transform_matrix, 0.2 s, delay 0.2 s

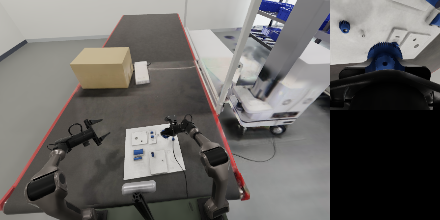R 437 -106 125, 32 49 -81, -43 84 33, 32. L 434 269 237, 70 -65 -31, -68 -45 -59, 85. Camera -122 -68 925, 69 -4 -72, -8 -100 -2
right matrix: -0.843 -0.429 0.324 0.437 -0.241 0.840 0.486 -0.106 -0.481 0.332 -0.812 0.125; gripper: 0.032
left matrix: -0.243 -0.676 0.695 0.434 -0.617 -0.445 -0.649 0.269 0.749 -0.587 -0.309 0.237; gripper: 0.085

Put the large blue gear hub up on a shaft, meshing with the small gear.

right matrix: -0.808 -0.416 0.417 0.451 -0.322 0.905 0.279 -0.116 -0.493 0.091 -0.865 0.095; gripper: 0.000
left matrix: -0.204 -0.667 0.716 0.433 -0.636 -0.466 -0.615 0.297 0.744 -0.581 -0.330 0.228; gripper: 0.086
